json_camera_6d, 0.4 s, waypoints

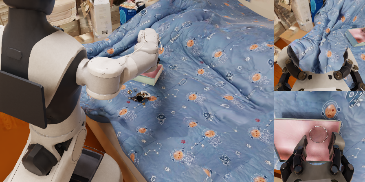R 91 -160 1619, 13 48 87, 93 23 -27, 61. L -376 -265 1516, 52 -37 77, 85 33 -41, 126. Camera 1041, 0 -74 -67
{"right": {"position": [0.091, -0.160, 1.619], "rotation": [0.331, -0.844, 0.422, 0.935, 0.233, -0.267], "gripper": 0.061}, "left": {"position": [-0.376, -0.265, 1.516], "rotation": [0.103, -0.867, -0.487, 0.848, 0.332, -0.413], "gripper": 0.126}}

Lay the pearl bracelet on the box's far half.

{"right": {"position": [0.086, -0.160, 1.575], "rotation": [0.360, -0.792, 0.493, 0.932, 0.286, -0.221], "gripper": 0.061}, "left": {"position": [-0.376, -0.265, 1.516], "rotation": [0.103, -0.867, -0.487, 0.848, 0.332, -0.413], "gripper": 0.126}}
